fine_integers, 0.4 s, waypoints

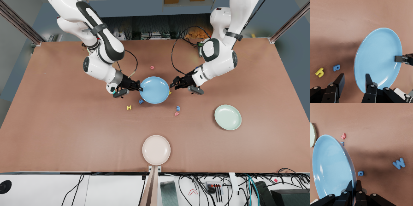R 470 -83 211, -1 60 -80, 2 -80 -60, 7. L 464 136 238, 0 -66 -75, 2 -75 66, 41. Camera 828 32 935, -34 -3 -94, 0 100 -3
46951,-8255,21092,-24970,-259,19,740,46352,13573,23755,24154,258,-94,4108

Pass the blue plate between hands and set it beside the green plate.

46956,-8252,21099,-24969,-260,17,35,46832,10775,20098,23984,323,-34,4135
